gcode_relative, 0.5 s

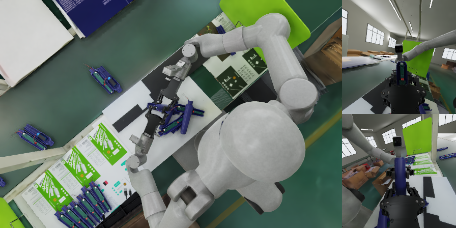R 292 91 169, -39 92 -6, 90 37 -24, 36. L 293 111 204, 43 -87 25, -89 -37 25, 32. Camera 187 141 1274, 5 -4 -100, -64 -77 0

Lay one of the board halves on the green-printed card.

T1 G91 G1 X1.5 Y-2.3 Z0.3 A0.0 B0.0 C0.0 S54.3
T2 G91 G1 X0.0 Y0.0 Z0.0 A0.0 B0.0 C0.0 S0.0
